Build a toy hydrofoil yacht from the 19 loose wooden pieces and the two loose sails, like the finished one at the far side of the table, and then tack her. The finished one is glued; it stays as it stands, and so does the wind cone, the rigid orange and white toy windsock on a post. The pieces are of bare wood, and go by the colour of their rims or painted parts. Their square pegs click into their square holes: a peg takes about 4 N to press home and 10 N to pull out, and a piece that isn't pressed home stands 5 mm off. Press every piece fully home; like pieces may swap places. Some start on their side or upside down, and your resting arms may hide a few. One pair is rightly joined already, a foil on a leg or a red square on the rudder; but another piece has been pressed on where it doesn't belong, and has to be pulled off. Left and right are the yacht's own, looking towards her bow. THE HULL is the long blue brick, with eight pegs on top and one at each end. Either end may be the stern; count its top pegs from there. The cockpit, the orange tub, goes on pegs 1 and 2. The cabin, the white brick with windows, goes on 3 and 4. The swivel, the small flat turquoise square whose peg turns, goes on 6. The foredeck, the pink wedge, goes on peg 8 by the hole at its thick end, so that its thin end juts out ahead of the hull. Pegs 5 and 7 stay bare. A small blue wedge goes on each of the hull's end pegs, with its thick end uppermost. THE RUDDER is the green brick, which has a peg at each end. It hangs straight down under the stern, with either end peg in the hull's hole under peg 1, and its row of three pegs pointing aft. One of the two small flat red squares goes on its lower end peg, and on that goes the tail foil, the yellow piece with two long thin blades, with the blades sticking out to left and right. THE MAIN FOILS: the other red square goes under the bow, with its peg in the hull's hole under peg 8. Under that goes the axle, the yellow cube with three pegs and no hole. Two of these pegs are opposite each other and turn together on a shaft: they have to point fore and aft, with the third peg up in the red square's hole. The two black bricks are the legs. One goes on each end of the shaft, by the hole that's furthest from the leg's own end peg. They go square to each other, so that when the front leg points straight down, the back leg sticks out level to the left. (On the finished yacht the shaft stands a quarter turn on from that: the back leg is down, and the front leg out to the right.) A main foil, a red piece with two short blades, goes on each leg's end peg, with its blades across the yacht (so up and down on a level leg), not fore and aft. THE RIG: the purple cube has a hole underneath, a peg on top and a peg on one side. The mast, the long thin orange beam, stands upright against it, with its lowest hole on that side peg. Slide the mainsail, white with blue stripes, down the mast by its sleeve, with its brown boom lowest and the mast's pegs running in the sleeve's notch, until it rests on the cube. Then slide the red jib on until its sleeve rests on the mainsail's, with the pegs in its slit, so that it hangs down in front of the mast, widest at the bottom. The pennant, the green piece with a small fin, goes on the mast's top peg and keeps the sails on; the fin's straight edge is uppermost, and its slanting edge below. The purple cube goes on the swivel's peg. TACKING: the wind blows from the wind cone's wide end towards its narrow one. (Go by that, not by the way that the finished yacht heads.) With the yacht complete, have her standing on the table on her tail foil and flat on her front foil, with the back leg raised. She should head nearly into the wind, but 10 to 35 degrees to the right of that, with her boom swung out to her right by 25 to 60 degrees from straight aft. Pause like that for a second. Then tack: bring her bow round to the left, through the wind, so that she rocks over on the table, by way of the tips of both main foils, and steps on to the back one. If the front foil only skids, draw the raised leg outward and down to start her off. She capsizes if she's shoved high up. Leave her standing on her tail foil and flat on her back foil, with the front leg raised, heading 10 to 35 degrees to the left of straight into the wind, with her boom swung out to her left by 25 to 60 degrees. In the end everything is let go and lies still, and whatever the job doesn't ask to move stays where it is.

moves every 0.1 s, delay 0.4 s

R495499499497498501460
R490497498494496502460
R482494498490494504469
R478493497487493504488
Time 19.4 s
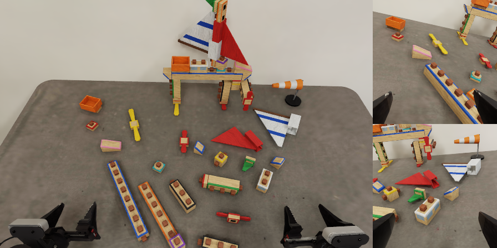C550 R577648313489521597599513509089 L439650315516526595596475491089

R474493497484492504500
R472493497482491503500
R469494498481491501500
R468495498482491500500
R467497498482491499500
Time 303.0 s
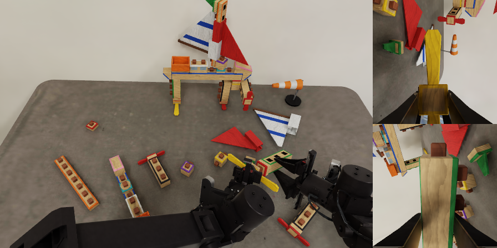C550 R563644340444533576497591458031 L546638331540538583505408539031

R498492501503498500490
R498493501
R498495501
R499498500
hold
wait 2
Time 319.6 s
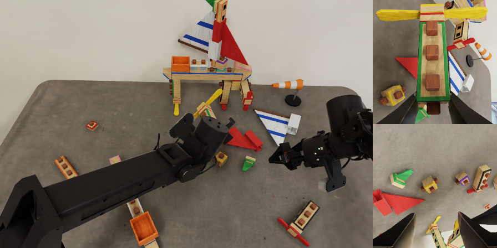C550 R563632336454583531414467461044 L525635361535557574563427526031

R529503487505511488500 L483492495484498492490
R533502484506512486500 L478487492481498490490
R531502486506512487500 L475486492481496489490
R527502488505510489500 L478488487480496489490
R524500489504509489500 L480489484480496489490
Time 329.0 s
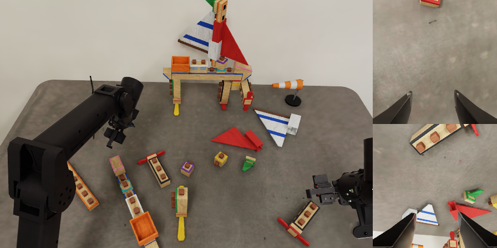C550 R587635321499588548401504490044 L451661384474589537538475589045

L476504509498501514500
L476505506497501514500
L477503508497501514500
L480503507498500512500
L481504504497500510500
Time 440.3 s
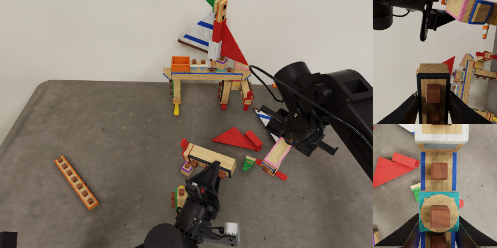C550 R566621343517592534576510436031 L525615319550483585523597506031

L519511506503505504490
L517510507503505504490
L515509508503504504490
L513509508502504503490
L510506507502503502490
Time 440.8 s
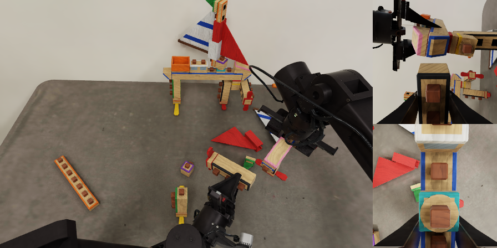C550 R566621343517592534576510436031 L536626320560488579513599506031

L509502507502502501490
L507500507502502501490
L505499505
L503497504501501499490
L503494504
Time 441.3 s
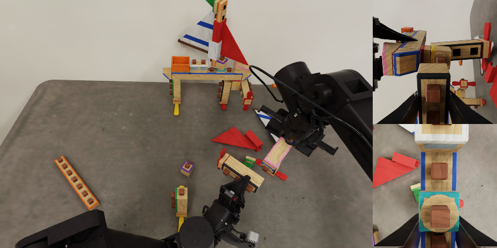C550 R566621343517592534576510436031 L542633323565491575504600508031

L504493506501500498490
L504494507
L504495507501500499490
L503493504
L501492502
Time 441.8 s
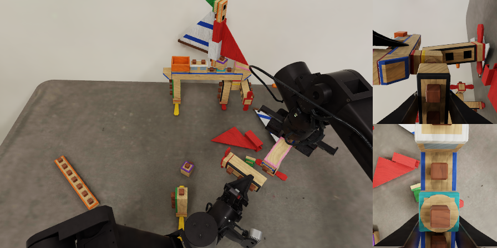C550 R566621343517592534576510436031 L545635326567493574501600508031

L500492501
L500492501501501497490
L500492501501501497490
L499493501
L499494500
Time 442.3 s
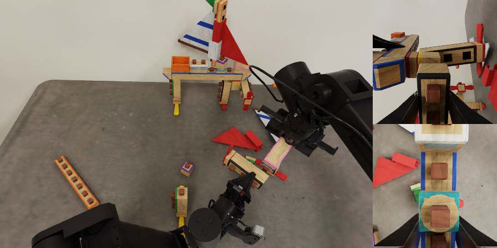C550 R566621343517592534576510436031 L546635327567494574500600508031

L499496500
L499497500
L500499500
hold
hold
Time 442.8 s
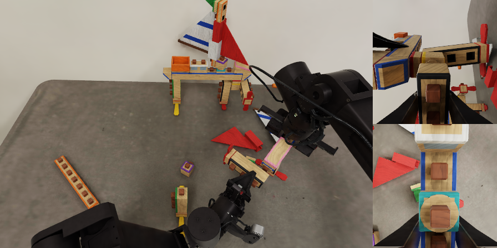C550 R566621343517592534576510436031 L546634327567492574502600509031

hold
L501501501499500498490
L501502501498500496490
L501503501497500495490
L501503501496500494490
L501502501497499495490
L501502501497499496490
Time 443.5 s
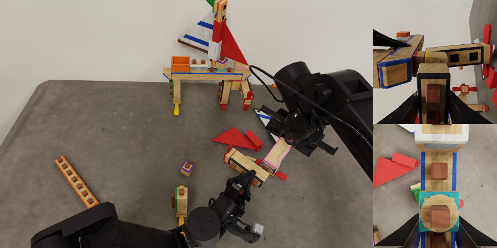C550 R566621343517592534576510436031 L546634327567491574506600508031

L500501501498499497490
hold
hold
hold
L501501502
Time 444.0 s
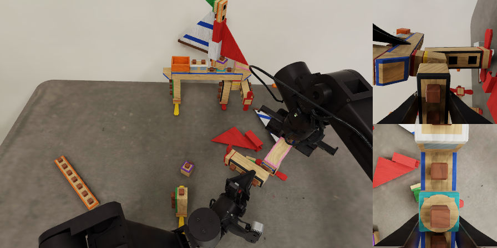C550 R566621343517592534576510436031 L547634328566490574512599504031

L503501503
L504500503
L503501503
L503502504
L503502504
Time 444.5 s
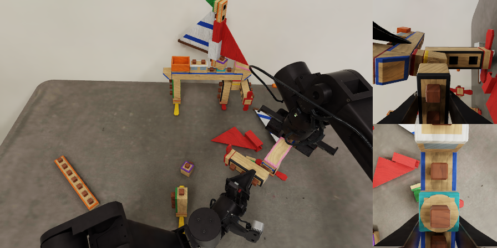C550 R566621343517592534576510436031 L547634328566489574513599504031

L502502503
R498500499 L500502502
R497501498 L499503501
R497501498 L497503500
R497501498 L498502500
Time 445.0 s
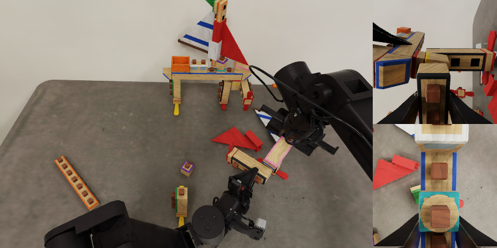C550 R566621343519592535576509435031 L548634329566489575513599504031

R498501499 L498500500
L500499499
R502499502 L501499499
R502499502 L502500499
R502499502 L502501499
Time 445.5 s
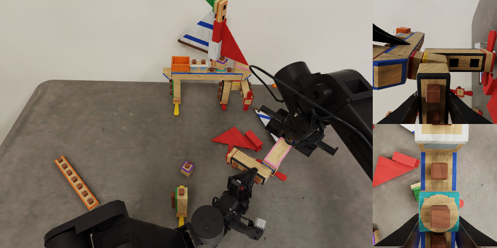C550 R565621342517593534576510436031 L548634329566489575513599503031

R501500501 L501503499
L500503500
L500503501
L499502501
L499501500
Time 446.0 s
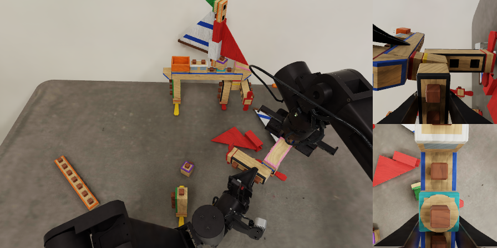C550 R565621343517593534576510436031 L548634329566489575513599503031

L499500500
L500501500
L501501500
hold
hold
hold
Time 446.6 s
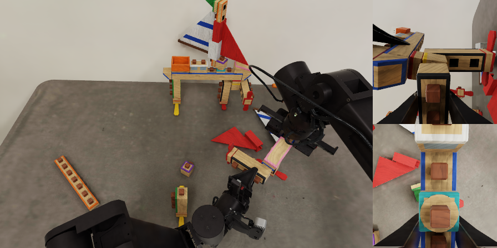C550 R566621343517592534576509436031 L548634329566489575513599503031

hold
R497502497498499501490 L501499503
R494504493496498502490 L501498506
R492505491495498503490 L500498507501501500490
R489506488494497504490 L498497507501502500490
R490505490494497504490 L499497507
R492505492495497504490 L501497508
R492505491495497504490 L500497506499497501490
R491505491495497505490 L499497504497496502490
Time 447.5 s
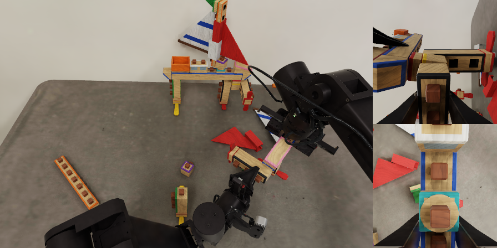C550 R566621343519592535576508436031 L549634330568490572512599503031

R490505490495497505490 L497497503499493500490
R490505490495497505490 L497498503501492497490
R490505490495497505490 L497497504504496496490
R490504491495497505490 L497496505505500496490
R490503492496498505490 L497495506503503498490
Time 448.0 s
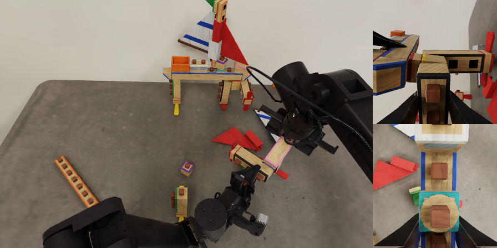C550 R567621343521591535576508435031 L550634331567493574509600502031

R491503493496498504490 L497495506500504501490
R494502495497498503490 L497497502
R496501498499499502490 L497498500499499500490
R499500501 L497499499
R501499503501500500490 L498500497500498500490
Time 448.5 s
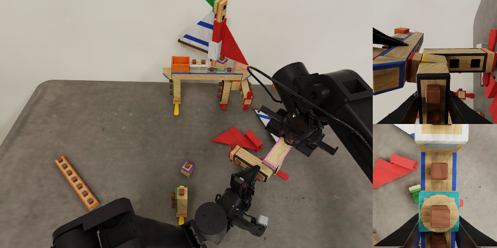C550 R566621343519592534575508435031 L550634331567489573512599504031

R501499504 L496499497
R501499504 L495500496
R503498505 L496500496
R504497506503501498490 L498500497
R506497507503501498490
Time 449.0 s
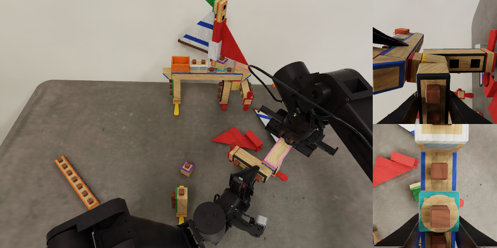C550 R565621342517593533576509435031 L549634330566490574512599503031

R506497507504501497490
R506497507504501497490
R505497506503502498490
R505496506503502498490
R505496505503502498490
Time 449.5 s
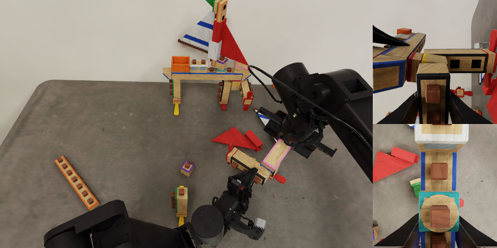C550 R564622342515593532576509436031 L548635329566490575512599503031

R505498505503502498490
R505498505502502498490
R505498504502501498490
R505498503502501498490
R505498503502501498490
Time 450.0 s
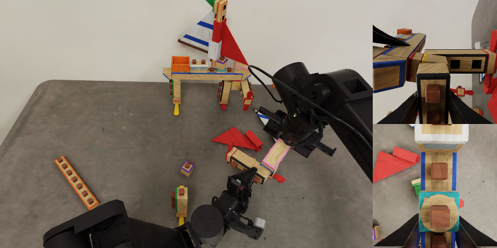C550 R564621342515593533577510436031 L548634330566489575512599504031

R505498503502502498490
R505498503502502498490
R505498503502501498490
R505498503502501498490
R505498503501501498490
R504498503
R504498502
R504499502
R504499502
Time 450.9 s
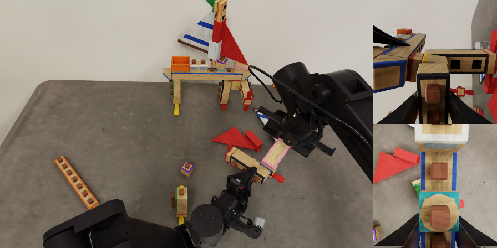C550 R564621342515593533577510437031 L548634330566489575512599504031

R503499502
R503499502
R503499502
R503499502
R504499502
R504499502
R503499502
R503499502 L501500501
R504499502 L501500502
R503499502 L501501502500500500515
R503499501 L501501501500500500515
R501500500 L500501501499499500513
R485507490495496506490 L499501502
R478510487493494510490 L499501503
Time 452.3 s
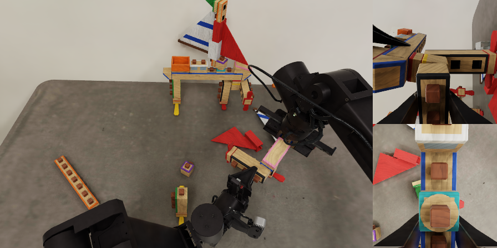C550 R567620344520591536575509435031 L548634330566489574512599504038

R482507490494496509490 L499500503
R487504494497497507490
R486504494496494506490 L493503492
R484506492494490506490 L486505483499500500500
R487506492493485503490 L483506483494498496500
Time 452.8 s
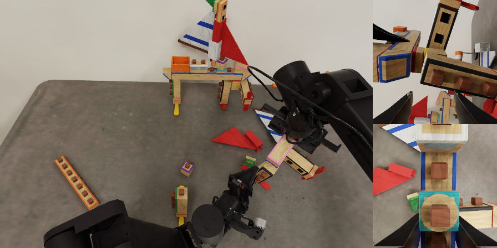C550 R568620344523591536575507435031 L548634330566489575512599504045

R492506493494483500490 L484509486488497493500
R493507493494480498490 L484511490484496490500
R492507492494478498490 L484509490483495488500
R491507492495477499490 L484506490483495486500
R491506492495477499490 L484507490483495486500
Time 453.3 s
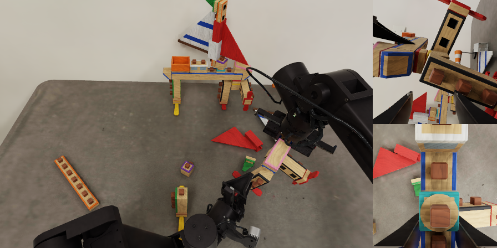C550 R564622341513594531585505448031 L542636323564493576517598495045

R492506492495477499490 L481509492483493487500
R491507492495477499490 L480507493484492486500
R490507491495476500490 L482506492485492485500
R490506492496476500490 L483506491485493485500
R490505492496476501490 L481506491485492484500
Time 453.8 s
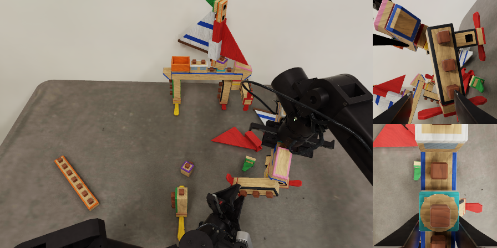C550 R561625339508596528597499476031 L536639318559501581535590474045

R490505493496477501490 L480506491486491484500
R489505492497477501490 L479507491487491484500
R489506491497476501490 L478506491487491484500
R488505491497476502490 L478505491488490483500
R488505492497476503490 L478505491489490483500
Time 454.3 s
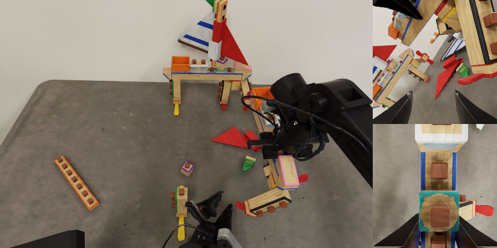C550 R559627335501597523599496510031 L528642314549509586557572460045

R488504492497476503490 L477505491490490483500
R488504492497476504490 L477504491491490483500
R488504491498476504490 L477503492492490483500
R487505490498476504490 L476503492493490483500
R487504490498476505490 L476502492494490484500
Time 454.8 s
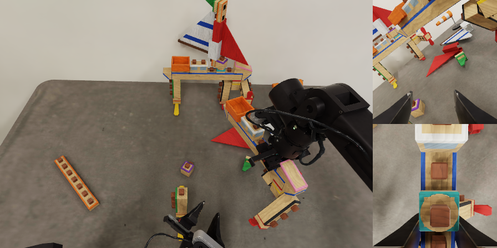C550 R557630332497598519590495544031 L518645310540515591578548458045

R486504491498476505490 L476502493495490484500
R486504490498476506490 L478502494496491485500
R486503490498476506490 L480502494496492486500
R485503489499476507490 L483500495497493489500
R485503489499476507490 L484500496498493490500
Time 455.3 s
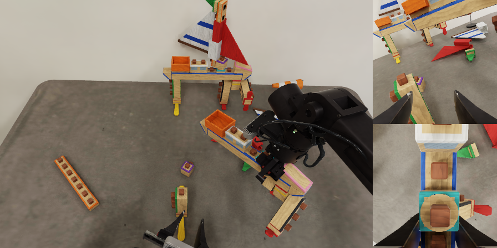C550 R554632329491599514569496572031 L507647306530516594592522467045

R485503488498476507490 L487501497499494493500
R485503489498476508490 L489501498500496494500
R485504488498477508490 L493500499500498497500
R485503488499479509490 L496498500
R485502489499481509490 L498498500
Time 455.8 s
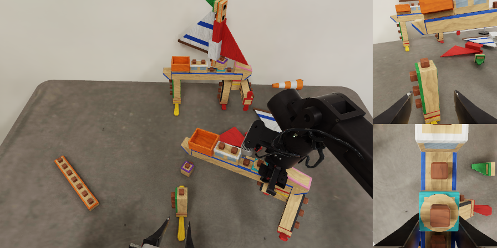C550 R552634326486598510541497591031 L500647303523516596597503476045

R485502490499483509490 L498499500
R486504490498485508490 L498499500
R486504490498487508490 L498499500
R487505492498492508490
R488505493497495508490
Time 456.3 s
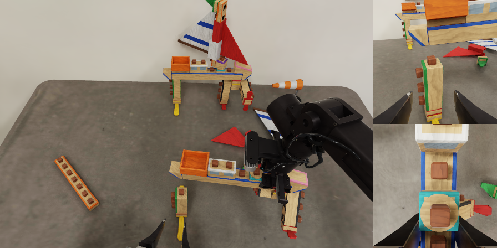C550 R549636323480598505510497599031 L499647303523516596597500477045

R489506494497497507490
R489506494497498507490
R491505494496499506490
R493503494496499504490
R494502494496499504490
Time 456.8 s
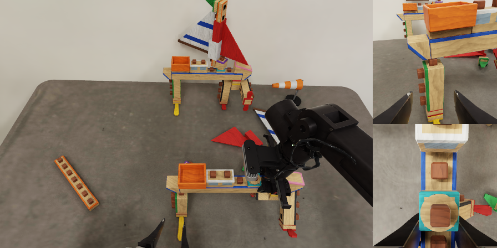C550 R548639322478597504502496600031 L498647303522516596597500478045

R494502494496499504490
R494502493496499504490
R494502493496499504490
R495501495497499503490
R496500497498499503490
R496499498
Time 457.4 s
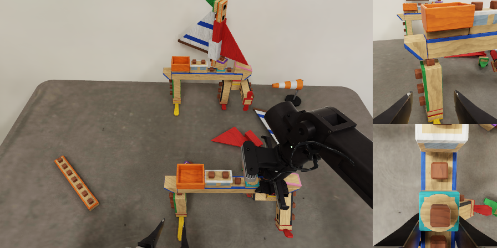C550 R547640322476597504502496600031 L498647303522516596597500478045

R497499498
hold
hold
hold
hold
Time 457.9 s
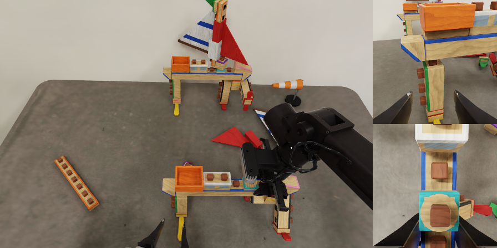C550 R546640321473596501500499600031 L498647303522516596597500478045

hold
R499501501
R499503501
R499502501
hold
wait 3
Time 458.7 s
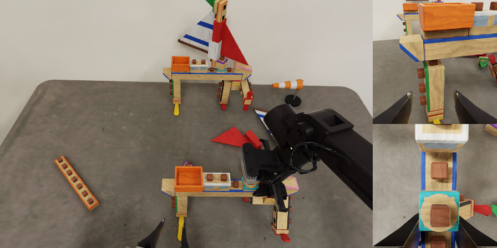C550 R546641321473596501500499600031 L498647303522516596597500478045

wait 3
R500502500
R499504501
R499505501
R499505500
R500505500
R501505500
R503504500
R504504500
